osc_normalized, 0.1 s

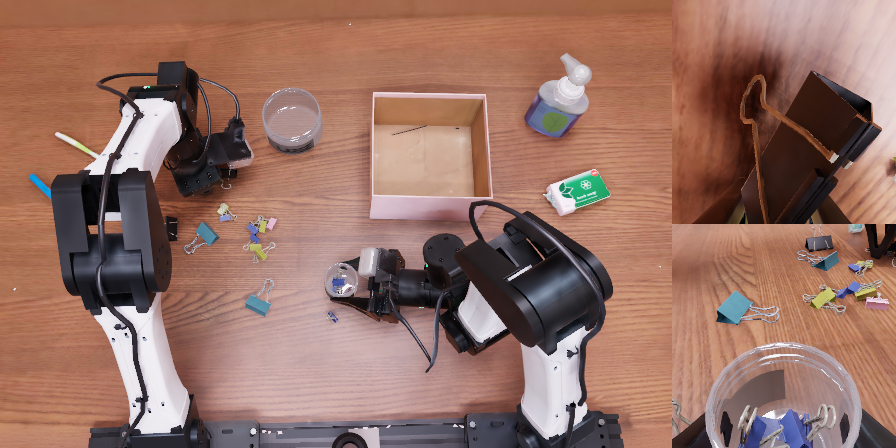R 235 21 31, 17 94 -30, 98 -18 -1, 50. L 421 257 13, -1 0 -100, -92 -39 1, 27. Camera 25 32 908, 33 0 -94, -3 -100 -1

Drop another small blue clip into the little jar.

[0.000, 0.000, 0.000, 0.000, 0.000, 0.000, 0.02, 0.032, 0.003, 0.053, 0.000, 0.009, 0.000, 0.43]
